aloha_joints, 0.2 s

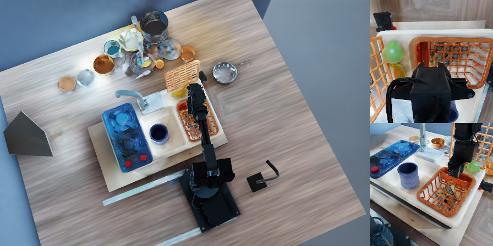R joints -16 -3 23 -1 69 77, 261 -79 102, 4 0 -100, -100 6 -4, 27. Camera -27 76 1131, 23 -9 -97, -41 -91 -1
[-0.283, -0.057, 0.396, -0.013, 1.209, 1.349, 0.48]

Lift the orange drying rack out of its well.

[-0.256, -0.069, 0.427, -0.019, 1.173, 1.380, 0.49]
